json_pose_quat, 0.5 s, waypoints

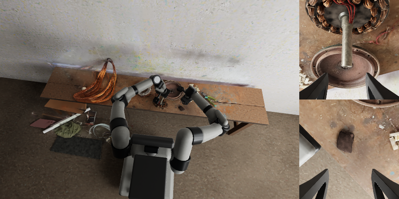R 456 -241 133, 6 6 -100, 76 -65 1, 51. L 486 -58 158, 22 -12 -97, 49 87 0, 44. Camera -155 10 1281, 46 3 -89, 10 -99 2
{"right": {"position": [0.456, -0.241, 0.133], "rotation": [0.014, -0.907, -0.420, -0.041], "gripper": 0.051}, "left": {"position": [0.486, -0.058, 0.158], "rotation": [0.124, 0.250, 0.960, -0.032], "gripper": 0.044}}

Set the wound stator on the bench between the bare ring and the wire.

{"right": {"position": [0.456, -0.242, 0.133], "rotation": [0.014, -0.906, -0.422, -0.041], "gripper": 0.052}, "left": {"position": [0.487, -0.058, 0.085], "rotation": [0.123, 0.246, 0.961, -0.033], "gripper": 0.045}}
